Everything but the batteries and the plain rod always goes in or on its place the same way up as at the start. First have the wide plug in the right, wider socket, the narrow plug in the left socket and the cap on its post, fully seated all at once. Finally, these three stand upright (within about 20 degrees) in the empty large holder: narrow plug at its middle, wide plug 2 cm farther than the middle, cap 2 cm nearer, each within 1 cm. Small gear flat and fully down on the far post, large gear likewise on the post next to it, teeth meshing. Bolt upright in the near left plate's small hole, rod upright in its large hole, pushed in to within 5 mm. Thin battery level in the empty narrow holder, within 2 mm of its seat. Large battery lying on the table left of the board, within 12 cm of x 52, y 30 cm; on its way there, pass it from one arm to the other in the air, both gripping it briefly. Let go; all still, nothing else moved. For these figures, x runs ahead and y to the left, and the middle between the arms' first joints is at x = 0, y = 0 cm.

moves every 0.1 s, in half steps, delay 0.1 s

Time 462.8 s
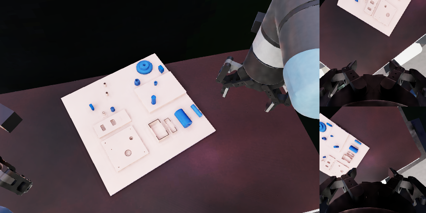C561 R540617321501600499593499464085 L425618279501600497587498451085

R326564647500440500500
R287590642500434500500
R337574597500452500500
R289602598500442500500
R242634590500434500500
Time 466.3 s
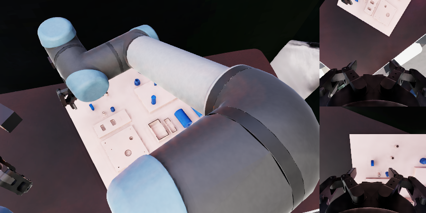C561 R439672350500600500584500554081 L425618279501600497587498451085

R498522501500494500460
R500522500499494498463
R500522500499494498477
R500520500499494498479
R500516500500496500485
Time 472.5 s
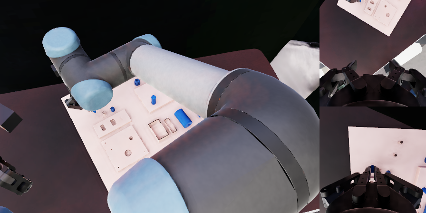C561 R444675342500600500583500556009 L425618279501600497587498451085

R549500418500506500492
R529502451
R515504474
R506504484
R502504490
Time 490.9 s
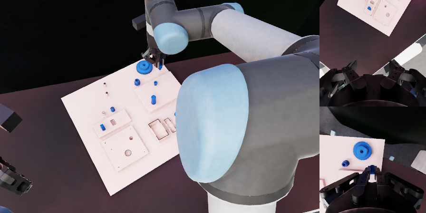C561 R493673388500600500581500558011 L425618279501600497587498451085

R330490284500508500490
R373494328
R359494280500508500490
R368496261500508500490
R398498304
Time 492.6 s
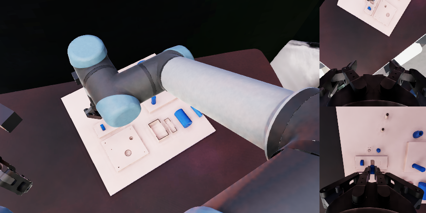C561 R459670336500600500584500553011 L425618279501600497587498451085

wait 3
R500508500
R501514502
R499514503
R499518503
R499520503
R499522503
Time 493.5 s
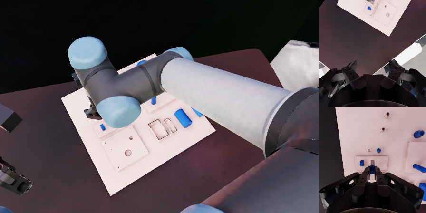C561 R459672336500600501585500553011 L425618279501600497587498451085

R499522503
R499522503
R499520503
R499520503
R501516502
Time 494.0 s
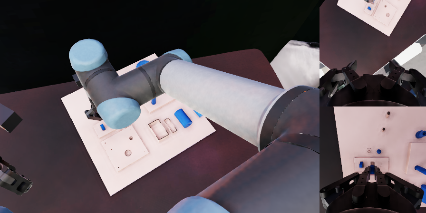C561 R458674337500600501585500553011 L425618279501600497587498451085

R501516502
R501514502
R501514502
R501514502
R501514502
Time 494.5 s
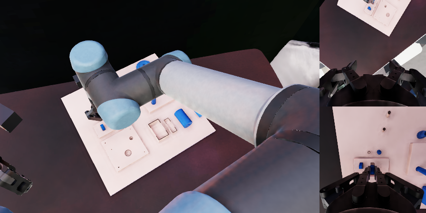C561 R458675337500600501585500553011 L425618279501600497587498451085

R501514502
R501512502
R501512502
R501512502
R501510502
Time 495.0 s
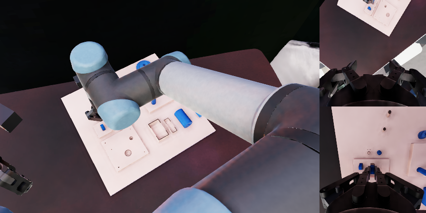C561 R458676337500600501585500553011 L425618279501600497587498451085

R501510502
R501510502
R501510502
R501510502
R501508502
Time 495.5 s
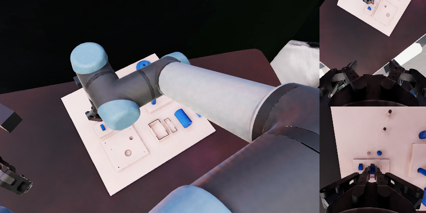C561 R458677338500600501585500553011 L425618279501600497587498451085

R501508502
R501508502
R501508502
R501506502
R500506500
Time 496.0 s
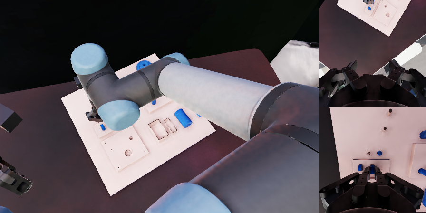C561 R458678338500600500585500553011 L425618279501600497587498451085

R500504500
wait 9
R500502500
R502504499
R502504499
R502506499
R500506500
R500506500
R501506502
R500506500
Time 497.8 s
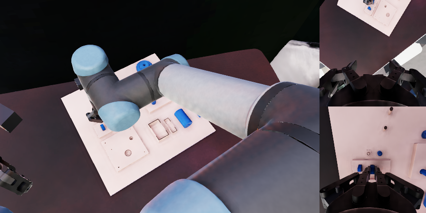C561 R458679338500600500585500553011 L425618279501600497587498451085

R500508500
R500508500
R502506499
R502504499
R502502499
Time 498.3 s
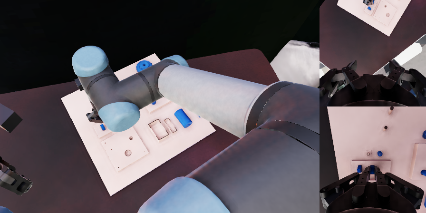C561 R458680338500600500585500553011 L425618279501600497587498451085

R502500499
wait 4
R502500499498500501514
R502500499498500501511
R502500499498500501511
R502500499500500500511
R502500499500500500509
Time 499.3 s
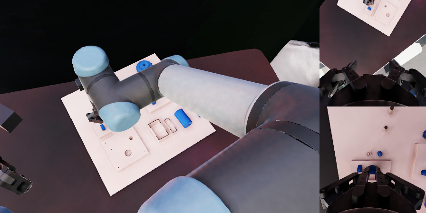C561 R458680338500600500584500553019 L425618279501600497587498451085

hold
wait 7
R499486503
R498474501
R498474501
R498470501
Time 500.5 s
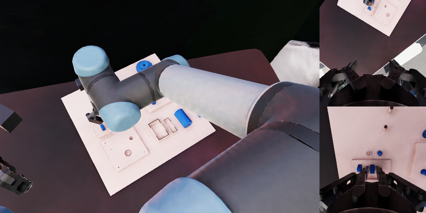C561 R458679337500600500584500553022 L425618279501600497587498451085

R499468503
R499474503
R499480503
R499486503
R497490503
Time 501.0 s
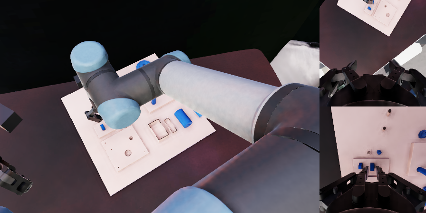C561 R458676337500600500584500553022 L425618279501600497587498451085

R497494503
R497496503
hold
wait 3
R497500523
R495500563
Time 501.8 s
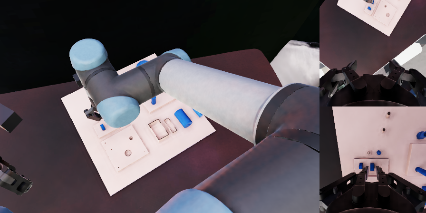C561 R458675338500600500584500553022 L425618279501600497587498451085

R493502584
R495504574
R497506554
R499506529
R501508513
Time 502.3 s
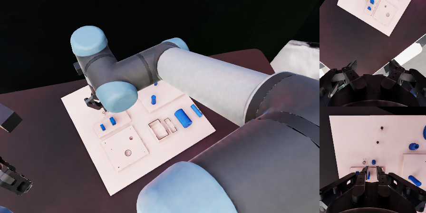C561 R457674347500600501585500553022 L425618279501600497587498451085

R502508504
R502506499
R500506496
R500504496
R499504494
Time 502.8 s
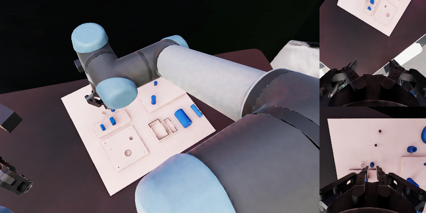C561 R457674349500600500585500553022 L425618279501600497587498451085

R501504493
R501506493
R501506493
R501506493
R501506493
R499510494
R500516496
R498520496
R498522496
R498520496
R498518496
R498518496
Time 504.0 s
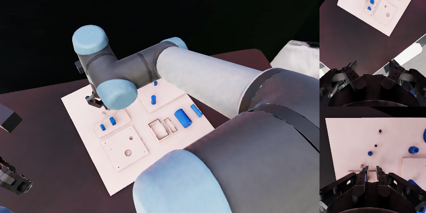C561 R457676350500600500585500553022 L425618279501600497587498451085

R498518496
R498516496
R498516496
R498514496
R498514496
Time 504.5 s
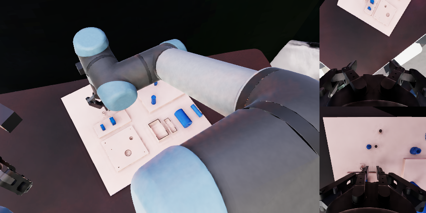C561 R457678350500600500585500553022 L425618279501600497587498451085

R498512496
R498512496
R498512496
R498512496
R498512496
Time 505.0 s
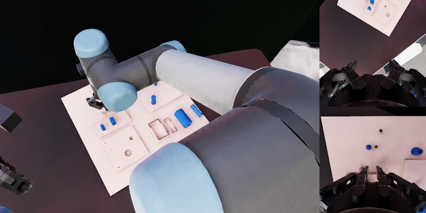C561 R456680350500600500585500553023 L425618279501600497587498451085

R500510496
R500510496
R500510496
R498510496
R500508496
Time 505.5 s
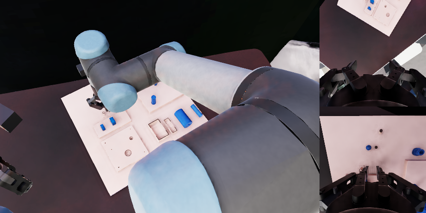C561 R456681350500600500585500553023 L425618279501600497587498451085

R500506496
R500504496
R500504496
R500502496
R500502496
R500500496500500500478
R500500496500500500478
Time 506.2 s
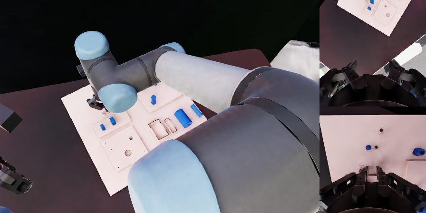C561 R456681350500600500585500553023 L425618279501600497587498451085

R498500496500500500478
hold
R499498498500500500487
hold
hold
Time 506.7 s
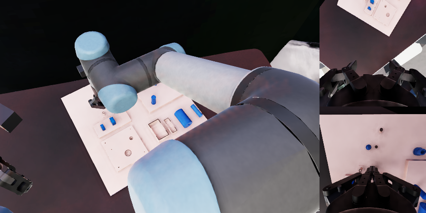C561 R456682350500600500585500553002 L425618279501600497587498451085

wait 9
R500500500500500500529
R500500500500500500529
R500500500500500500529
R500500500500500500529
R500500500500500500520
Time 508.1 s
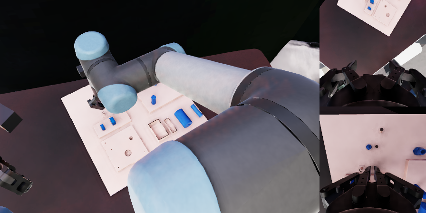C561 R456681350500600500585500553017 L425618279501600497587498451085

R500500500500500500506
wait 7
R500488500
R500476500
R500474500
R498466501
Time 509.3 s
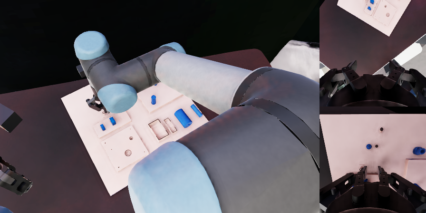C561 R457680350500600500585500553030 L425618279501600497587498451085

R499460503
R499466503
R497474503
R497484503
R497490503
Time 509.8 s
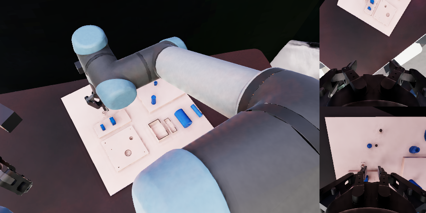C561 R457676349500600500585500553030 L425618279501600497587498451085

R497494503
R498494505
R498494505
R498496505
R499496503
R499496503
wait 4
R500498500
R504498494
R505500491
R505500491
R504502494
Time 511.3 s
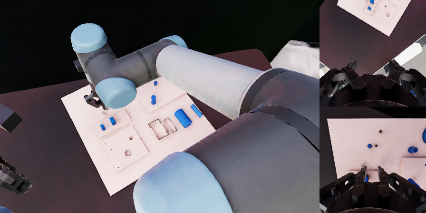C561 R457675349500600500585500553030 L425618279501600497587498451085

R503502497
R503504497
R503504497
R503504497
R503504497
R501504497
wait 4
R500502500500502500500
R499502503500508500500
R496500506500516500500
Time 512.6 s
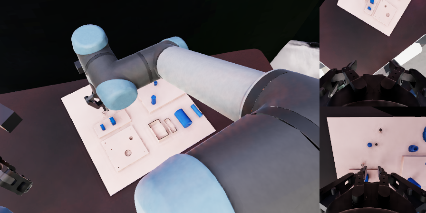C561 R457675349500600500585500553030 L425618279501600497587498451085

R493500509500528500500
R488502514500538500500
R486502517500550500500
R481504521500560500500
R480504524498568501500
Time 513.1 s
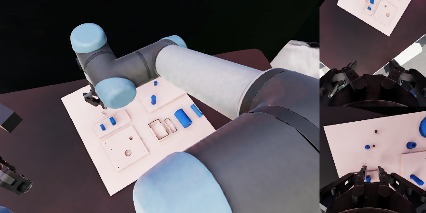C561 R456675350500600500593500537030 L425618279501600497587498451085

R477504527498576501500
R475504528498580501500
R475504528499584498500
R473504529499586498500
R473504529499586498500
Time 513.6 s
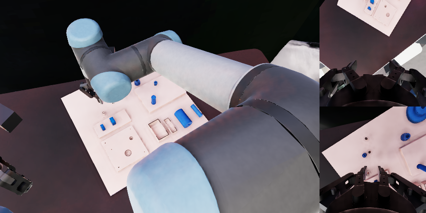C561 R452675354500600500600500497030 L425618279501600497587498451085

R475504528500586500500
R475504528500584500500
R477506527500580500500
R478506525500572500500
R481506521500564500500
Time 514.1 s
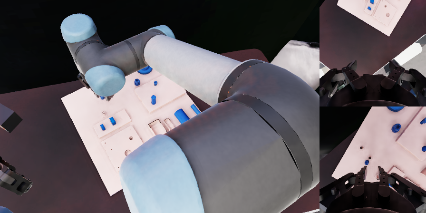C561 R449675358500600500589500455030 L425618279501600497587498451085

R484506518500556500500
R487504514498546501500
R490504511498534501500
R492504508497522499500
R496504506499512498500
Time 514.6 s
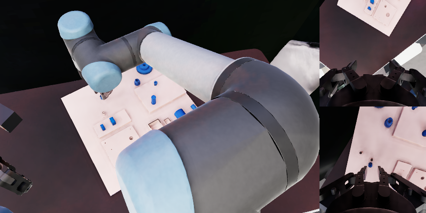C561 R447675360500600500575500434030 L425618279501600497587498451085

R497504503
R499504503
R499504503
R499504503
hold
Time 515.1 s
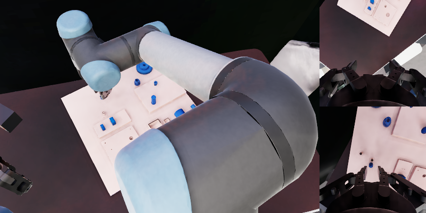C561 R447675360500600500573500432030 L425618279501600497587498451085

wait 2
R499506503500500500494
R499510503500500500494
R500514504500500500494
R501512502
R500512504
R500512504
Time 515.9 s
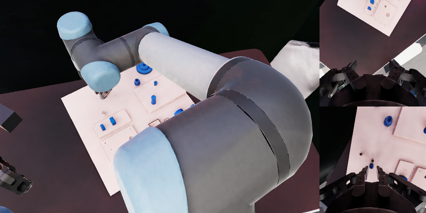C561 R447677361501600500573500432024 L425618279501600497587498451085

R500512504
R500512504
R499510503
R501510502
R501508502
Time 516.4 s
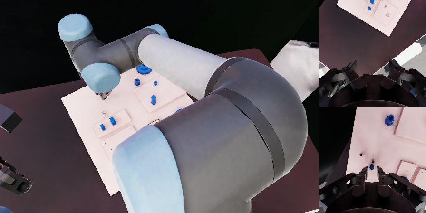C561 R446679361501600500573499432024 L425618279501600497587498451085

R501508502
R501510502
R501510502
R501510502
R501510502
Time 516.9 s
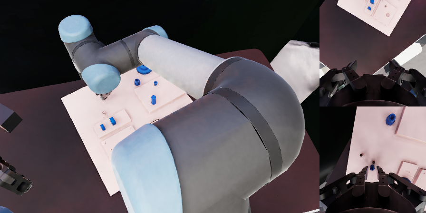C561 R446680361501600500573500432024 L425618279501600497587498451085

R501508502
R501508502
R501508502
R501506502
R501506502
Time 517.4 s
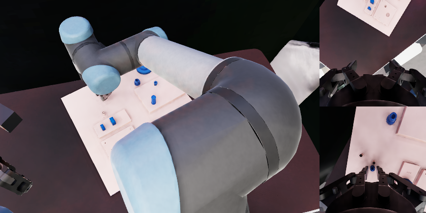C561 R446681362501600500573500432024 L425618279501600497587498451085

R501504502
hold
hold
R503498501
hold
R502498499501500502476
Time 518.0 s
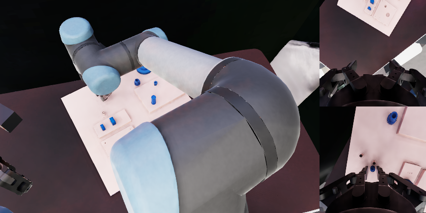C561 R446682362501600500573500432024 L425618279501600497587498451085

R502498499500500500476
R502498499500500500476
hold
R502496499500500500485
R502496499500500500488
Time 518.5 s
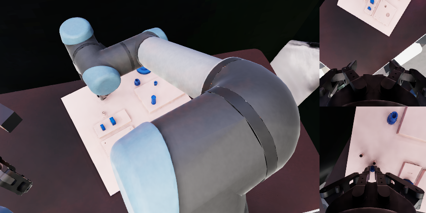C561 R446682362500600500573500432012 L425618279501600497587498451085

R502496499500500500488
R502496499500500500488
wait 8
R500490500
R500478500
R500466500
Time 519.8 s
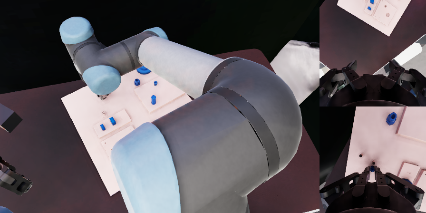C561 R446681362501600500573500432012 L425618279501600497587498451085

R499466503
R499472503
R497482503
R497488503
R497492503
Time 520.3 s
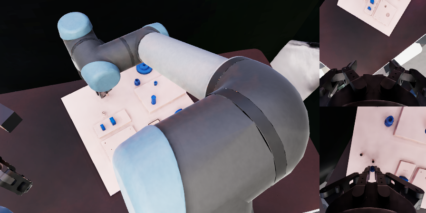C561 R447678361501600500573499432012 L425618279501600497587498451085

R497494503
R497494503
R497496503
R499496503
hold
hold
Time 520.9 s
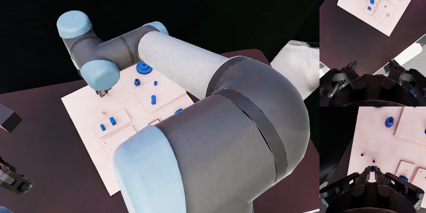C561 R446677362501600500573500432012 L425618279501600497587498451085

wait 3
R501502497500498500490
R502500495498490501490
R502500490498480501490
R504500483498468501490
R505500476500454500490
R504498470500440500490
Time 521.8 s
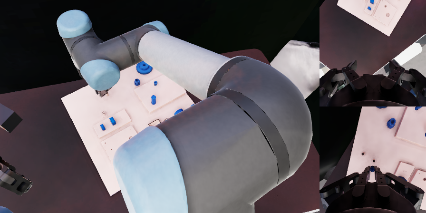C561 R446676361500600500578500438012 L425618279501600497587498451085

R506498465500430500490
R507496460500420500490
R507496456500412500490
R508496453500408500490
R508498453500404500490
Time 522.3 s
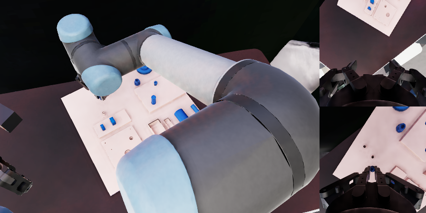C561 R448675357500600500595500470012 L425618279501600497587498451085

R509498450500404500490
R508498453500406500490
R508498453500410500490
R507498456499414498490
R509500459499422498490
